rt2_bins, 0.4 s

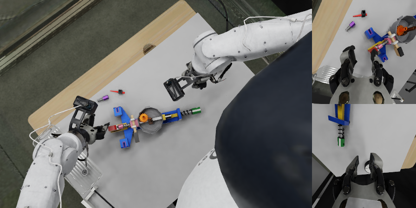R 314 -180 103, 1 14 -99, 99 -16 -1, 31. L 404 163 82, 16 -55 -82, -85 -51 17, 44. Camera 189 84 1082, 14 -12 -98, -63 -78 0

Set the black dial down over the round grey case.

0 131 81 123 119 129 123 188 141 118 121 144 133 163 133
